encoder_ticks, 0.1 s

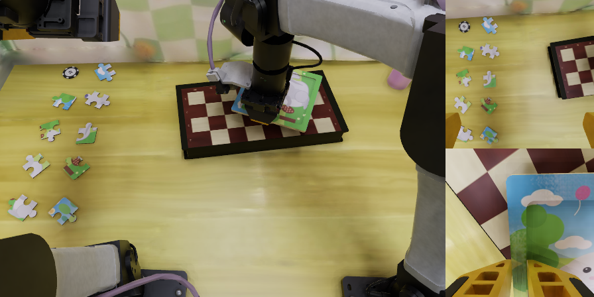R joints 36 116 98 -72 0 -34, 312 -1 95, -1 0 -100, 94 -33 -1, 10. L joints 12 76 98 -83 6 11, 275 273 317, 50 2 -87, 0 -100 -2, 94. Camera -55 53 582, 51 4 -86, 4 -100 -2
2461,3373,3161,1230,2053,1657,10,2188,2912,3167,1102,2112,2176,94

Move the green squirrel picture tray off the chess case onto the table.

2501,3348,3122,1242,2047,1793,0,2188,2912,3167,1102,2112,2176,94
